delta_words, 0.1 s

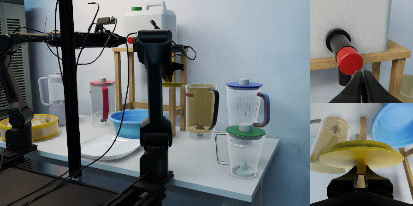R 55 141 1301, 19 71 68, -96 0 27, 12. L -129 -15 1343, 74 0 67, 67 0 -74, 0. Camera 421, 0 18 98, 100 1 0

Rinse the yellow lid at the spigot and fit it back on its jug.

R right 31 up 10 near 3 tipnear 1 cw 1 tipright 1 close 12 L right 0 tipaway 0
